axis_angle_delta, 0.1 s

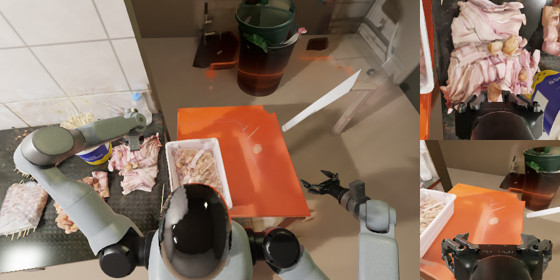R 298 -459 237, 74 33 -59, 38 -92 -3, 102. L 516 337 135, 20 24 -95, -22 96 20, 27. Camera -91 -23 1201, 51 -1 -86, -3 -100 0

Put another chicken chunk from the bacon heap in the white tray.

left gripper: 2.3
